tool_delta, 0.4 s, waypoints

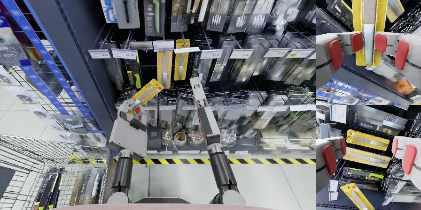R 156 468 464, -5 5 100, 24 97 -3, 106. L -121 544 457, -2 19 98, 68 72 -12, 18. Base. Camera 1461, -2 77 64, 100 2 0

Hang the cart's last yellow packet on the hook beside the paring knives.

R500500500500500500500 L559530526508514539499 B500500500
